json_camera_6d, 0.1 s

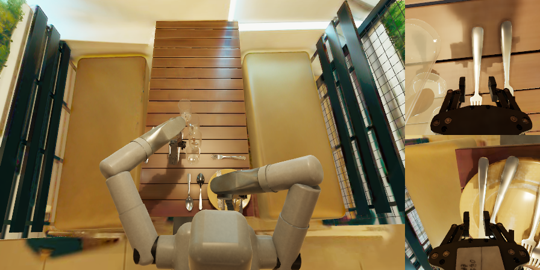R 185 303 1102, 39 38 84, -92 9 38, 20. L -132 67 1247, -2 40 92, -100 -9 2, 34. Camera 1231, 1 -39 -92
{"right": {"position": [0.185, 0.303, 1.102], "rotation": [-0.071, 0.920, -0.386, -0.919, 0.091, 0.384], "gripper": 0.020}, "left": {"position": [-0.132, 0.067, 1.247], "rotation": [-0.089, 0.914, -0.396, -0.996, -0.090, 0.017], "gripper": 0.034}}

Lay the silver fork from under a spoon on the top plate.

{"right": {"position": [0.186, 0.303, 1.102], "rotation": [-0.069, 0.921, -0.384, -0.918, 0.092, 0.385], "gripper": 0.020}, "left": {"position": [-0.133, 0.069, 1.255], "rotation": [-0.087, 0.916, -0.391, -0.996, -0.086, 0.018], "gripper": 0.034}}
